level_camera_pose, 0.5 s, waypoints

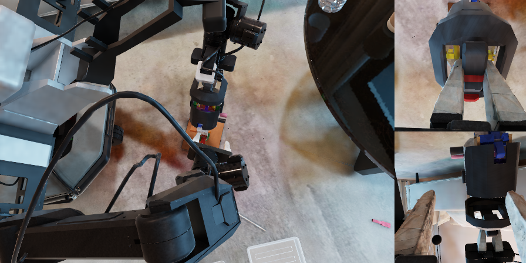R 42 708 224, 17 63 76, -96 -6 27, 70. L 33 642 371, -7 94 -33, -97 1 24, 22. Camera 987, 0 94 33, 100 0 0
R510677306517563576404494527070 L508660343493594467403501524022

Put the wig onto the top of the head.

L508666341492594467403500525000
